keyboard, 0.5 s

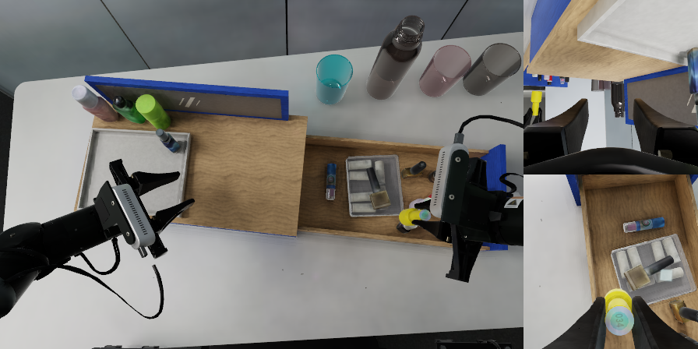R 201 585 64, -47 87 15, 24 -4 97, 18. L -179 596 108, 75 49 44, -50 -2 87, 44. Camera 780, -7 97 22, 100 7 0

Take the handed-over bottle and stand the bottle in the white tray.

R> a136 r8 w35 i6 q5 j7 x6 L> d119 r5 w1 i7 e14 j9 z9
